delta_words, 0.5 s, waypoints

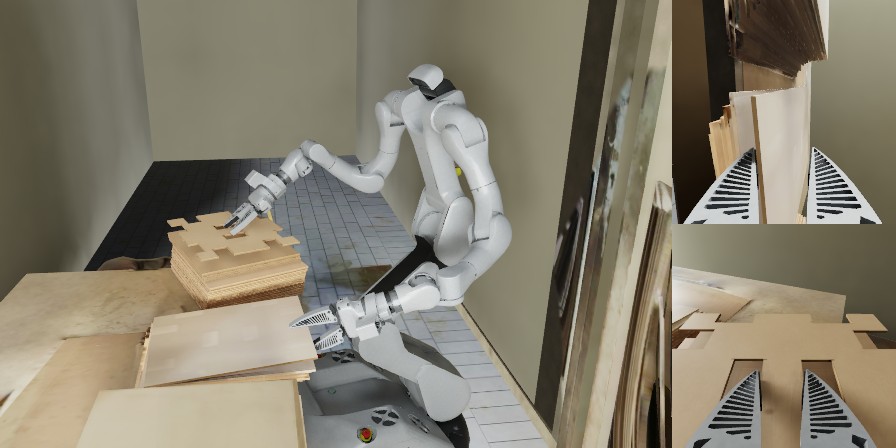R -365 728 1958, -70 60 -39, -49 0 87, 57. L -90 793 1336, -93 36 -6, -36 -93 -3, 69. Base. Camera 912, 0 34 94, 100 0 0

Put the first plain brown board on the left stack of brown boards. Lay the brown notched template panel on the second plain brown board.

R left 2 down 21 near 2 tipaway 0 close 10 L right 38 up 5 near 1 tipnear 1 tipright 1 open 3 B500500500
